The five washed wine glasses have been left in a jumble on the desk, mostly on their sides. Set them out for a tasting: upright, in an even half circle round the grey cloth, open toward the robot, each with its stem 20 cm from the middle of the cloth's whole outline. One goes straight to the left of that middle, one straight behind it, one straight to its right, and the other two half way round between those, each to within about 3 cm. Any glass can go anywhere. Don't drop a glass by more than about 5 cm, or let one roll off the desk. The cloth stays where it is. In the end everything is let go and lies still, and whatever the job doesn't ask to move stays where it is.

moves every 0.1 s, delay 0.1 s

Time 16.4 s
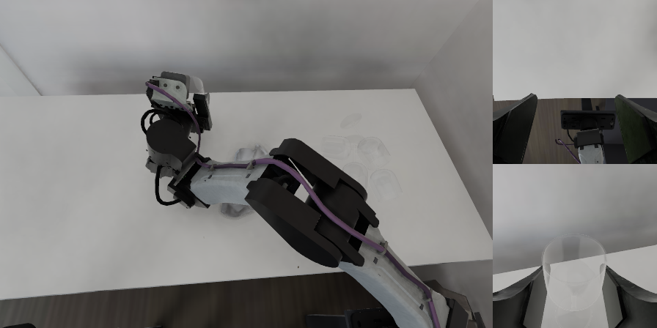C561 R476612356519489598598500481057 L406570302498589546600499506087

R494505492504499507490
R496505494503499506490
R497505496502500505490
R498504497502500504490
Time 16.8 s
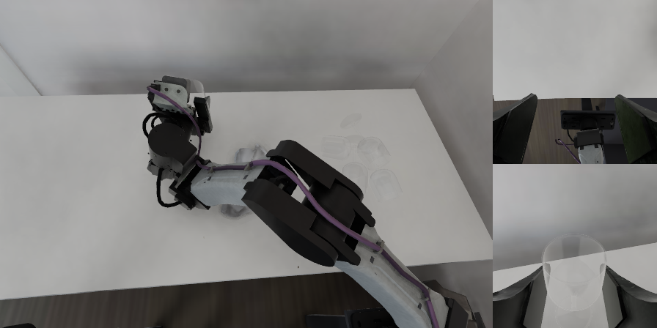C561 R476614356519489598598499481057 L406570302498589546600499506087

R498503496502500504490
R498503496502500504490
R497503496502500504490
R498503496502500504490
R498503496502500504490
R498504496502500504490
R498503496502500504490
R498503496502500504490
R498503496502500504490
R498503496502500504490
R498503496502500504490
R498503497502500504490
R498500497502500505490
R498497497502500504490
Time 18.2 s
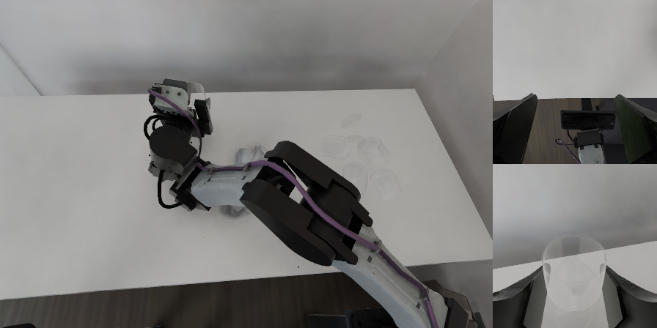C561 R476616356519489598598499481057 L406570302498589546600499506087

R498495497502500504490
R498495497502500504490
R497495497501500504490
R497496497501500504490
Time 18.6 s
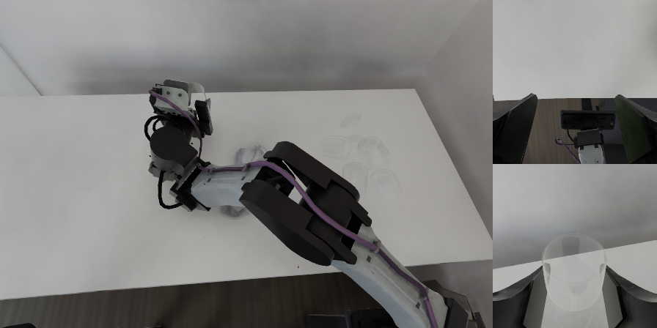C561 R476616356519489598598500481057 L406570302498589546600499506087

R497496497501500504531
R497496497501499503531
R497497497501499503528
R497497497501499503500
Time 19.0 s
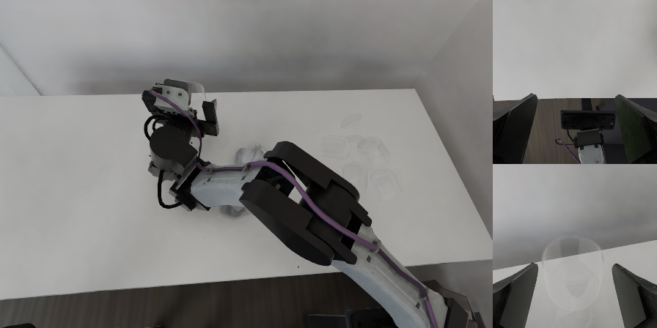C561 R476615356520489597598500480086 L406570302498589546600499506087

R497497497501499503500
R497497497501499503500
R497497497501499503500
R499486489502500504500
R501475481503501505500
R500468471502500503500
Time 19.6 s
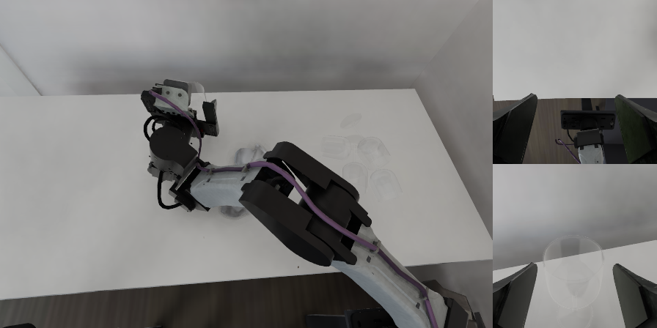C561 R475615355519489597598502481087 L406570302498589546600499506087

R501462466501499499500
R498452461500495494500
R495447458499491490500
R504446468498489485500
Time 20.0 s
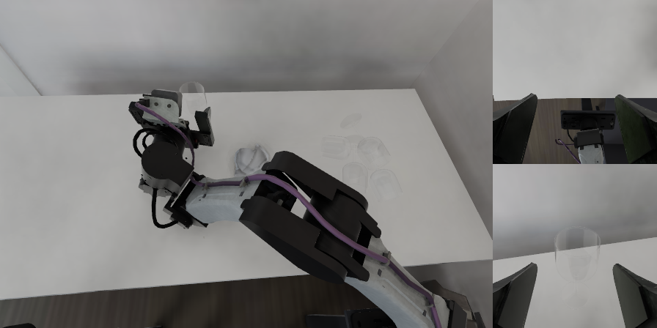C561 R473609344515489598599498485087 L406570302498589546600499506087

R511449480497487479500
R520458500494486476500
R524468514491486474500
R532481520487485474500
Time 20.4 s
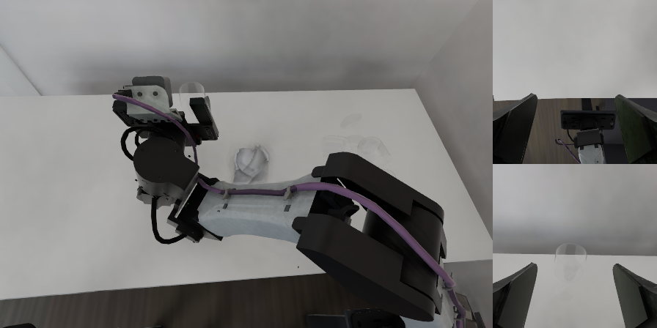C561 R475594337502490599599484497087 L406570302498589546600499506087

R539493521483485476500
R543505509480484479500
R543510500478483483500
R535514493481486487500
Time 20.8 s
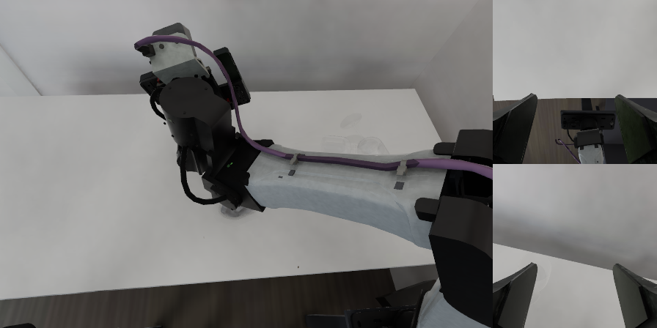C561 R487587344490504599593465511087 L406570302498589546600499506087

R537513490481488490500
R540514487481490492500
R544512486482492493500
R548508484482494496500
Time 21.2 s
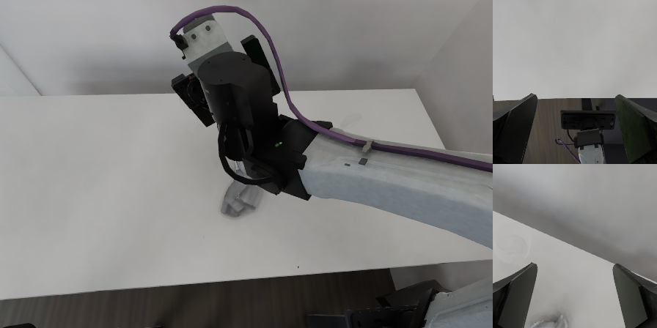C561 R497589343481521596587459527087 L406570302498589546600499506087

R548508481482495497500
R549510479481496497500
R550509478481497498500
R550507477480498499500
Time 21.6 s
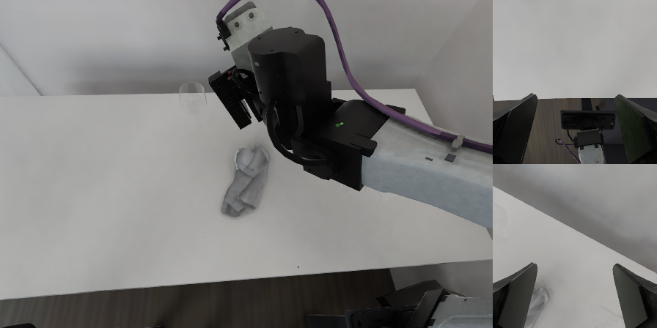C561 R511589340478536591585461536087 L406570302498589546600499506087

R547506477481498499500
R547507475480500499500
R546506474480501500500
R543502475482501501500
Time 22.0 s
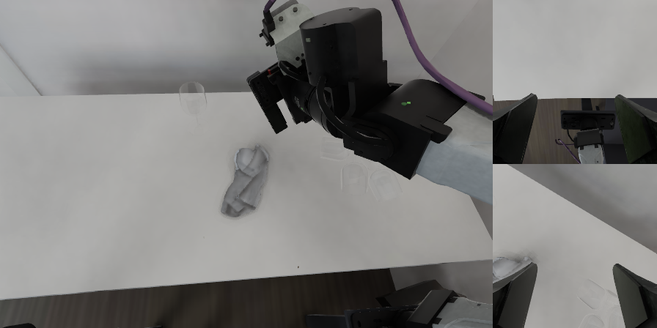C561 R525591337480551583584466542087 L406570302498589546600499506087

R543499474482503502500
R544499473482504503500
R538499475483504503500
R539502473482505504500
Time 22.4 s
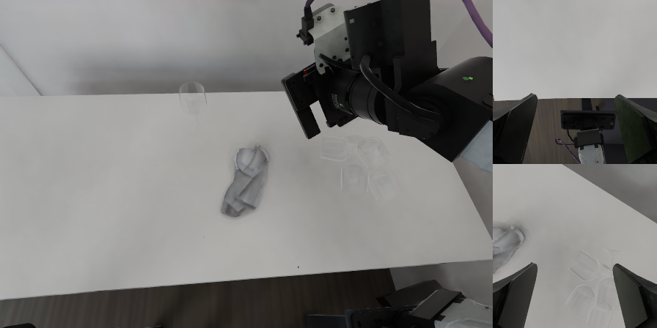C561 R538593332483565574586473544087 L406570302498589546600499506087

R539504471481506504500
R533502473485505504500
R532505471483506505500
R532508469481507505500
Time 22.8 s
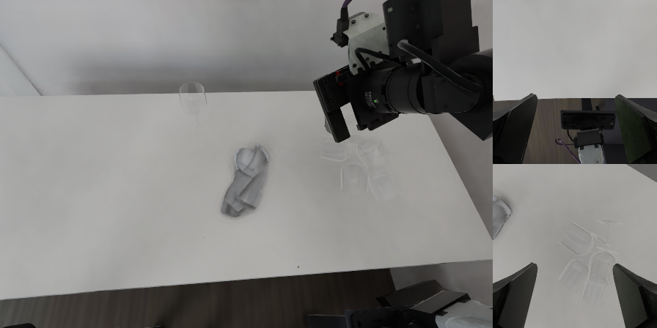C561 R549596328487577563589481542087 L406570302498589546600499506087

R527505474484506505500
R529510475482507505500
R528514477481507505500
R525514480483506504500
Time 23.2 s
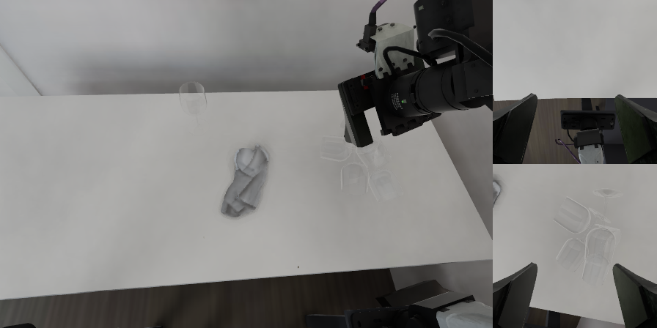C561 R559598323488584552593491537087 L406570302498589546600499506087

R523512484486506503500
R519508486490505503500
R520505490493505502500
R517504491494504502500
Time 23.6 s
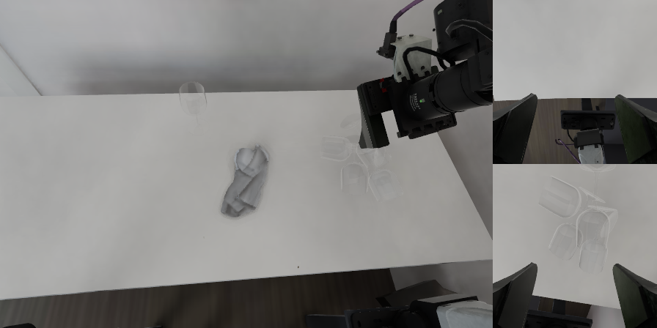C561 R566602321490589544596497529087 L406570302498589546600499506087

R513504490494503502500
R511504489493502502500
R510504488493502502500
R510504488493502502500
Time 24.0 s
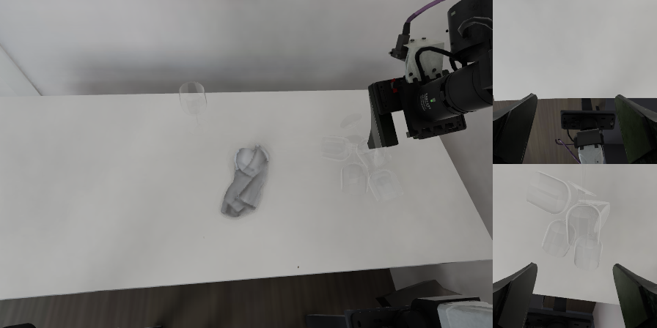C561 R571603321491590542597499524087 L406570302498589546600499506087

R507503488494501502500
R507503489495501501500
R508502489495501500500
R508502489495501500500
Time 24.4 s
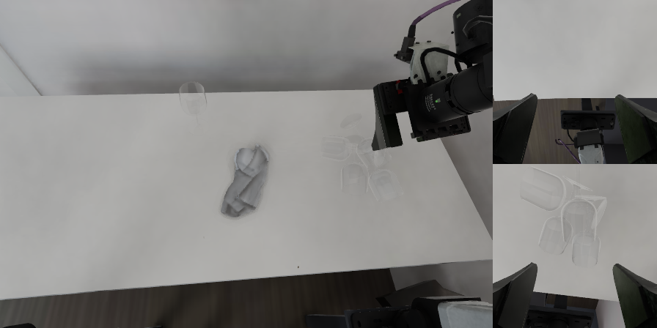C561 R573604320491591540598500522087 L406570302498589546600499506087

R506502489495501500500
R504502490496500500500
R503501490496500500500
R503501490496500500500
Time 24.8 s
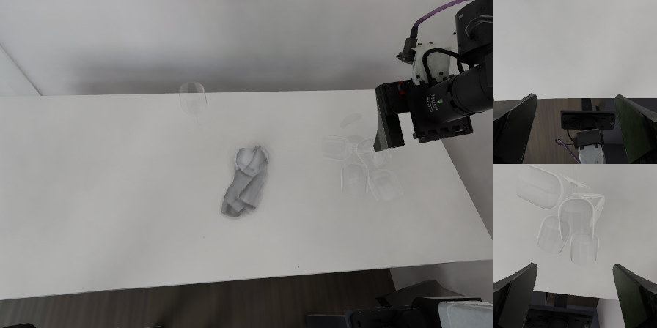C561 R573604320492592539598500521087 L406570302498589546600499506087

R503501490496500500500
R503501491496500500500
R503501491496500500500
R503500492
R503500493
R503500494
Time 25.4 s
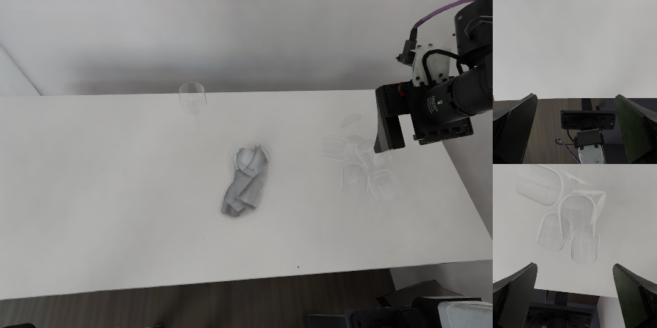C561 R573604319492592537598500521087 L406570302498589546600499506087

R503500494
R503500494
R503500494
R503500495
R503500494
R502500495
R501500496
R501499496
